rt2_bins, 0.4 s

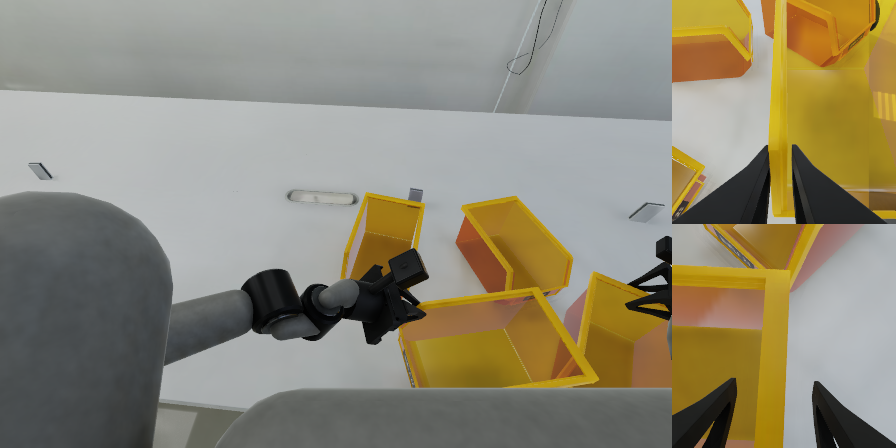R 411 -519 113, 35 51 -78, 83 -56 0, 50. L 336 -71 191, 14 -86 -50, -99 -15 -1, 13. Base. Camera 65 59 671, 70 0 -72, 0 -100 0

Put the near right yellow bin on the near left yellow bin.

0 128 128 128 128 128 128 112 131 129 131 127 129 129 255 128 128 128
